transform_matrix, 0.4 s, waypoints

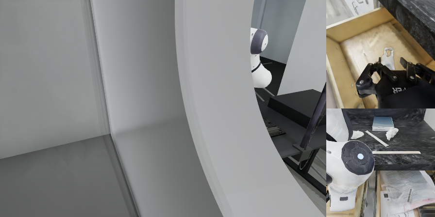R 457 282 -90, 33 50 -80, 87 -49 5, 70. Camera 842 876 685, -30 -82 -49, -94 35 0
matrix: 0.371 0.870 0.326 0.457 0.712 -0.492 0.501 0.282 0.596 0.046 -0.802 -0.090; gripper: 0.070

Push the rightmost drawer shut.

matrix: 0.381 0.870 0.313 0.411 0.713 -0.492 0.499 0.223 0.588 0.033 -0.808 -0.010
